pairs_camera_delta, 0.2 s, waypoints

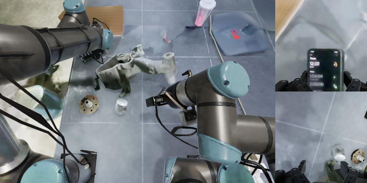R 77 40 579, -34 21 92, -92 12 -37, 76. L -249 -222 882, 1 39 92, 55 77 -33, 78. Camera 748, -1 -39 -92

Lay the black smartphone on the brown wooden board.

R: position x=+0 y=+0 z=+0 grip=+1 | L: position x=+0 y=-10 z=-19 rotation rx=+0.2 ry=+0.1 rz=+0.0 grip=-41
